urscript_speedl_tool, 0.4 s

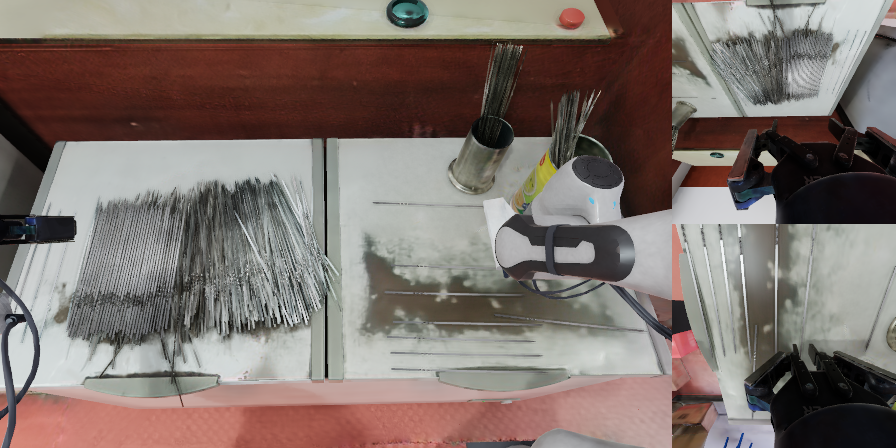R 385 845 349, 1 100 1, -4 -1 100, 25. L -396 517 260, 1 88 48, -100 2 -2, 88. Camera 918, 1 89 46, 100 -1 0

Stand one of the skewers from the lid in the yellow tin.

speedl(in_tool([0.004, 0.008, 0.039, 0.02, 0.01, 0.05]), a=5) # right
rq_move(182) # right
speedl(in_tool([0.000, 0.000, 0.000, 0.00, 0.00, 0.00]), a=5) # left
rq_move(0) # left
